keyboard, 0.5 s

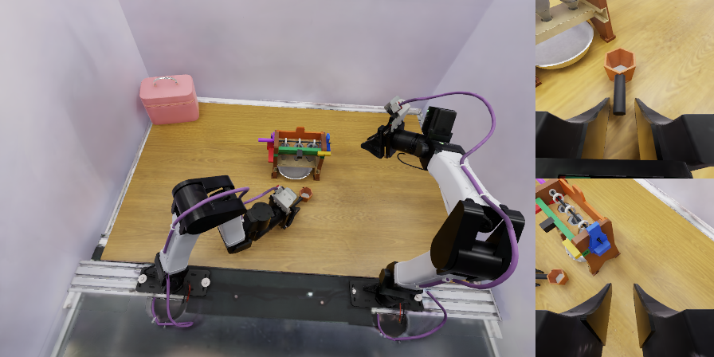R 313 639 550, -66 37 65, 70 0 71, 29. L 99 815 423, 73 17 66, 67 0 -74, 32. Camera 843, 1 84 54, 100 -2 0

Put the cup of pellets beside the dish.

L> a28 r39 s30 j1 x1
